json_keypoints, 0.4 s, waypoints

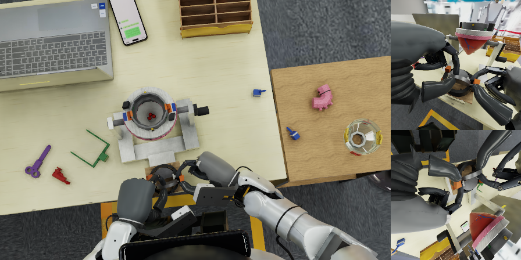R 248 -19 113, -12 94 -33, 99 12 -4, 10, tips 64 101 104, 65 118 142, 46 91 76, 21 106 83, 1 113 79. L 234 20 122, 33 -49 -81, -94 -10 -32, 5, tips 58 -116 84, 55 -128 120, 32 -104 59, 13 -114 66, -8 -116 61. Camera 140 -43 1233, 20 -2 -98, -12 -99 0
{"right": {"points": [262.4, -131.4, 152.1, 232.7, -20.9, 113.2, 262.9, -17.3, 112.0], "thumb": [64.0, 100.7, 103.6], "index": [64.7, 118.3, 141.6], "middle": [45.7, 90.5, 75.6], "ring": [20.7, 105.8, 83.1], "little": [1.0, 113.3, 78.7]}, "left": {"points": [194.5, 78.1, 219.4, 222.5, 18.4, 118.3, 245.7, 20.9, 126.3], "thumb": [57.9, -115.9, 83.7], "index": [54.9, -127.7, 120.3], "middle": [31.9, -103.7, 59.1], "ring": [12.9, -113.7, 66.2], "little": [-8.2, -115.6, 61.1]}}

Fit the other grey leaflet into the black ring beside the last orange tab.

{"right": {"points": [262.4, -131.1, 152.3, 238.0, -19.9, 113.0, 257.8, -17.6, 112.2], "thumb": [64.2, 100.5, 104.3], "index": [64.7, 118.1, 141.5], "middle": [45.8, 90.6, 75.5]}, "left": {"points": [197.2, 78.2, 213.7, 227.4, 18.1, 113.8, 246.2, 20.0, 120.3], "thumb": [57.9, -115.7, 84.5], "index": [54.8, -127.3, 120.1]}}
